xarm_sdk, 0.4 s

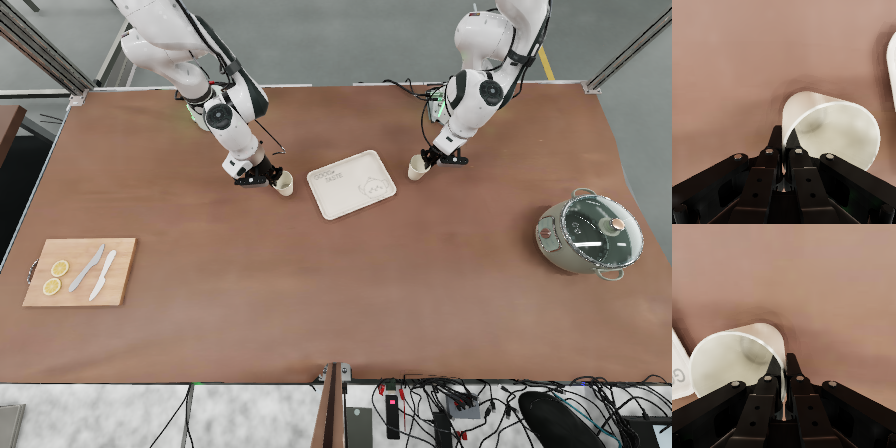R 358 -218 69, 0 15 -99, 2 -99 -15, 6. L 288 364 67, 0 -15 -99, 1 -99 15, 5. Camera 824 24 937, -33 -1 -94, 0 100 -1
right.set_servo_cartesian([358.4, -218.1, 69.4, -171.3, -0.3, 1.1])
right.set_gripper_position(59)
left.set_servo_cartesian([287.6, 364.3, 66.7, 171.3, -0.1, 0.6])
left.set_gripper_position(48)

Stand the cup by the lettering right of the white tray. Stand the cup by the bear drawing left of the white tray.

right.set_servo_cartesian([357.5, -217.1, 70.3, -171.3, -0.3, 1.2])
right.set_gripper_position(437)
left.set_servo_cartesian([287.7, 364.7, 66.6, 171.3, -0.2, 0.6])
left.set_gripper_position(428)
